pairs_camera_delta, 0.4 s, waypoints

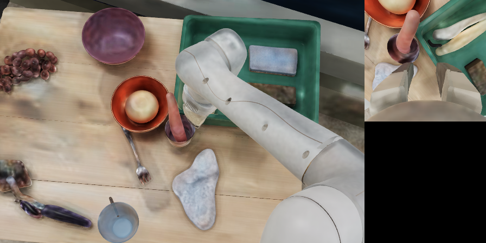R 45 -18 1195, 0 33 94, 64 -73 25, 49. Camera 1242, 0 -32 -95

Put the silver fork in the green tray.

position x=-134 y=+56 z=-21 rotation rx=+0.4 ry=+7.1 rz=+20.7 grip=-8
